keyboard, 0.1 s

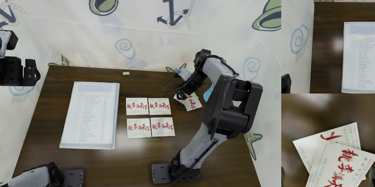R 304 656 377, 1 100 5, 79 -4 62, 98. L -300 397 252, -5 89 46, 100 2 7, 98. Camera 706, 10 87 47, 99 -12 0

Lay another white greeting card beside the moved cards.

R> d5 f2 w2 e2
